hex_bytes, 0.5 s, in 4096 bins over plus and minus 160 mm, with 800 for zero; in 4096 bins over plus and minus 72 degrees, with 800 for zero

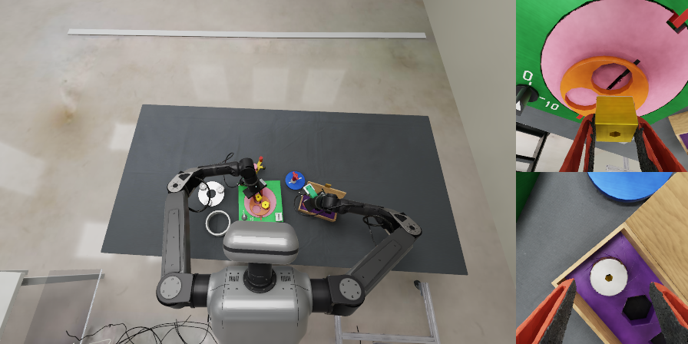R 253 1150 293, -16 94 31, 86 -2 51, 59. L -3 1110 305, 21 94 -27, 80 0 60, 29. Camera 1225, 0 93 37, 100 0 0

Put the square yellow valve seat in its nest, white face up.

80080080080080080062D7E096C78369E899960C50
